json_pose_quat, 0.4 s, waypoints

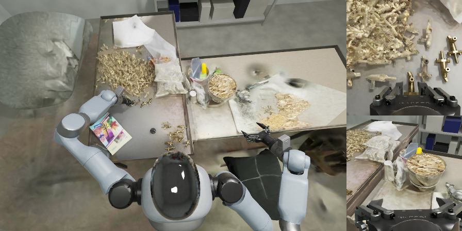R 305 -441 260, 75 33 -58, 41 -91 1, 103. L 624 299 22, 33 -27 -90, -64 -76 -1, 29. Camera 17 -1 1219, 37 -1 -93, -5 -100 -1
{"right": {"position": [0.305, -0.441, 0.260], "rotation": [0.092, -0.869, -0.187, -0.449], "gripper": 0.103}, "left": {"position": [0.624, 0.299, 0.022], "rotation": [0.072, 0.916, -0.335, 0.206], "gripper": 0.029}}

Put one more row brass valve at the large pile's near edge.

{"left": {"position": [0.600, 0.259, 0.074], "rotation": [0.084, 0.894, -0.391, 0.203], "gripper": 0.030}}
